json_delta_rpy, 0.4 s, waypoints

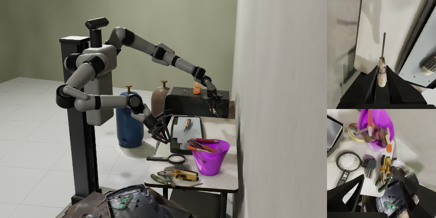R 466 -267 145, 73 -6 -68, 42 -76 50, 85. L 560 296 99, 16 1 -99, -86 -49 -15, 20. Camera 939 -1664 833, -31 89 -34, 94 33 0

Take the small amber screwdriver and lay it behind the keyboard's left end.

{"right": {"position": {"x": -20.5, "y": -60.5, "z": -52.5}, "rotation": {"roll": 12.3, "pitch": 8.0, "yaw": -20.8}, "grip": 0.95}, "left": {"position": {"x": 15.7, "y": 22.9, "z": -43.8}, "rotation": {"roll": 4.9, "pitch": -1.2, "yaw": 0.4}, "grip": 0.00}}
